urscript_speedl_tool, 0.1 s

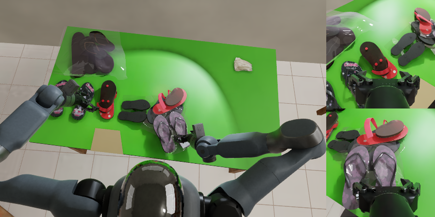R 117 1196 294, -27 87 41, 95 16 28, 94. L -350 1098 438, 30 91 29, 70 0 -72, 98. Camera 1257, 1 94 34, 100 -1 0

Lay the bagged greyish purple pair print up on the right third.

speedl(in_tool([-0.004, 0.007, 0.040, 0.00, 0.00, 0.00]), a=5) # right
rq_move(23) # right
speedl(in_tool([0.000, 0.000, 0.000, 0.00, 0.00, 0.00]), a=5) # left
rq_move(13) # left
